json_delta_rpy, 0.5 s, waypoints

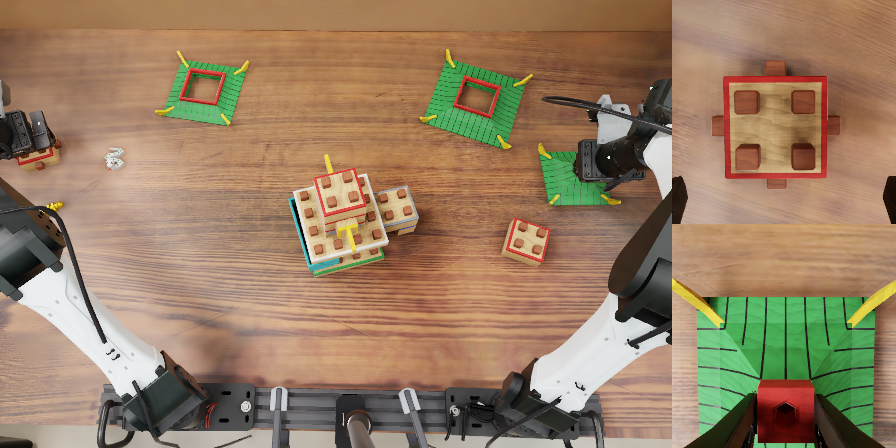R 408 -413 59, 34 1 -94, 1 -100 0, 24. L 432 588 72, 35 11 -93, 34 -94 2, 94. Camera -7 14 837, 36 2 -93, 2 -100 -1

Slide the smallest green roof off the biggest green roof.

{"right": {"position": {"x": -0.6, "y": -4.9, "z": 8.9}, "rotation": {"roll": -0.1, "pitch": -1.9, "yaw": -0.9}, "grip": 0.00}, "left": {"position": {"x": 0.0, "y": 0.0, "z": 0.1}, "grip": 1.00}}
